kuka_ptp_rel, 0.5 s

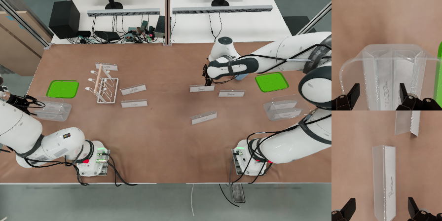R joints 16 16 11 -125 -3 141 116, 496 -267 105, -1 1 -100, -100 -6 1, 88. L joints 24 19 34 -125 -20 128 -10, 278 944 86, -3 -21 -98, 99 -13 0, 70. Camera -53 22 936, 35 1 -94, -1 -100 -1

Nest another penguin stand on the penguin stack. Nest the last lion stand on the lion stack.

R: GRIP(88.8)
L: PTP_REL {A1 -5.36, A2 -14.65, A3 -0.30, A4 -2.31, A5 13.85, A6 -7.68, A7 -0.87}
L: GRIP(69.6)
